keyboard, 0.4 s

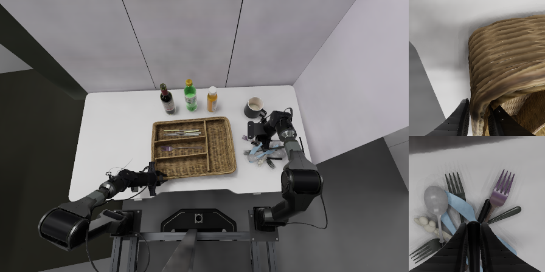R 255 891 313, -13 99 -2, 4 3 100, 11. L -182 944 142, 52 84 16, -9 -13 99, 17. Camera 1012, 1 94 35, 100 -1 0

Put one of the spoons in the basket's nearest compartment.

R> f1 w1 x11 L> x9
